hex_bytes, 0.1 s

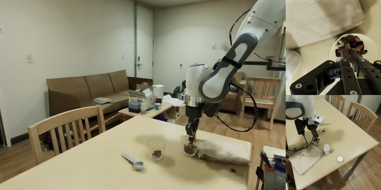R 236 397 747, 1 100 0, -55 1 -83, 11. Camera 471, 0 24 97, 100 0 0

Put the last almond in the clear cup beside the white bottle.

800800800800800800F7A
